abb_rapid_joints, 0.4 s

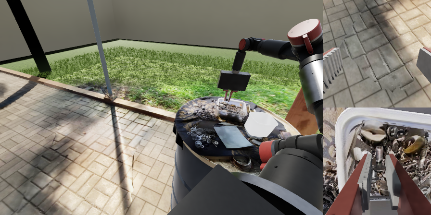R joints 40 38 -75 -37 136 87 21, 391 -773 76, 0 0 -100, -81 -59 0, 13. L joints -89 -97 87 -56 36 7 -27, 547 406 -423, 74 3 -67, 1 -100 -3, 70. Torso joints 506. Base. Head -40 33. Camera 91 -31 483, 64 -53 -56, -63 -77 1
T_ROB_R: MoveAbsJ [40.3,37.5,-75.4,-37.1,136.4,86.8,21.2], vmax, fine, tool0;
T_ROB_R: g_MoveTo 12.7;
T_ROB_L: MoveAbsJ [-88.5,-97.3,87.3,-55.7,35.9,7.1,-27.2], vmax, fine, tool0;
T_ROB_L: g_MoveTo 70.0;
Set_torso [506.2];
Set_base [0.0,0.0,0.0];
Set_head [-40.1,33.1];

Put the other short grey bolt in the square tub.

T_ROB_R: MoveAbsJ [38.3,36.3,-75.1,-39.1,136.4,83.5,21.7], vmax, fine, tool0;
T_ROB_R: g_MoveTo 0.0;
